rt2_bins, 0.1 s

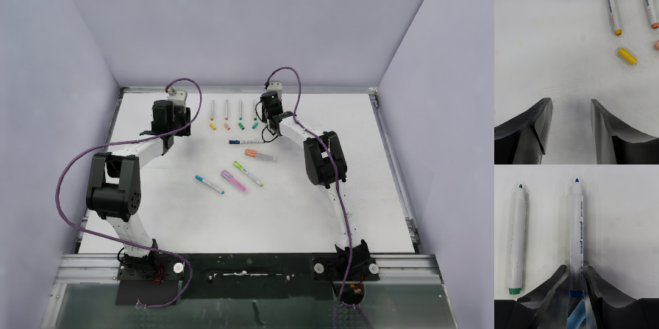R 616 -87 28, 84 1 -55, 2 -100 1, 11. L 494 245 107, 84 -13 -53, -15 -99 0, 40. Camera -164 13 954, 50 -1 -87, 0 -100 1

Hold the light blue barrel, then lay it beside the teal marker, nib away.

0 128 128 128 128 128 128 255 128 128 128 128 128 128 144
